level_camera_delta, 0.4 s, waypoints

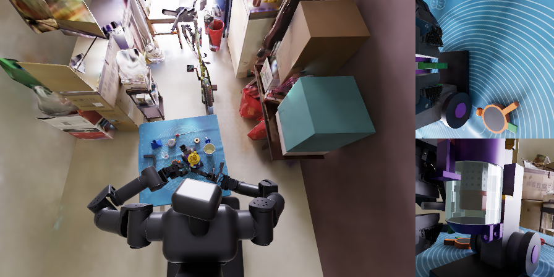R -116 1231 224, -93 2 37, 5 100 7, 22. L -175 1226 230, 39 87 29, -57 -2 82, 21. Camera 1341, -1 94 35, 100 1 0

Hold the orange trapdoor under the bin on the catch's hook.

R535501486500500500502 L476464487498491502501
